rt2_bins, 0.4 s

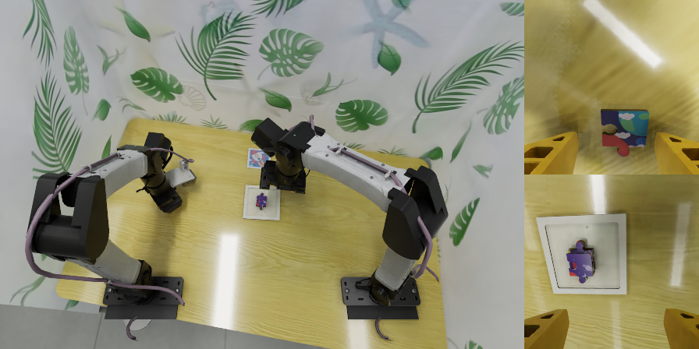R 253 -48 119, 7 8 -99, -8 -99 -8, 60. L 260 283 18, 1 0 -100, -79 -62 -1, 49. Camera -91 11 844, 47 -1 -88, 0 -100 1

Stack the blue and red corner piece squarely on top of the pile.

0 124 48 137 118 135 128 93 128 128 127 128 128 128 120
